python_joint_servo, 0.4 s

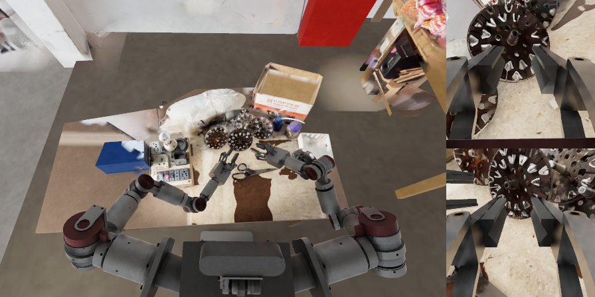R joints 121 -76 -94 -97 36 74 -15, 494 -135 125, 59 53 -61, 68 -73 2, 27. L joints 32 90 30 -72 23 71 -93, 487 -25 79, 84 -46 -28, -53 -66 -53, 29. Camera -2 38 1191, 42 0 -91, 0 -100 1
right.servo_j([2.119, -1.318, -1.643, -1.692, 0.635, 1.292, -0.266])
right.gripper.move(0.027)
left.servo_j([0.562, 1.565, 0.528, -1.264, 0.407, 1.236, -1.615])
left.gripper.move(0.029)

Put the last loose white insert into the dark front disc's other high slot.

right.servo_j([2.030, -1.298, -1.662, -1.689, 0.695, 1.185, -0.321])
left.servo_j([0.564, 1.518, 0.487, -1.351, 0.394, 1.232, -1.633])
left.gripper.move(0.030)
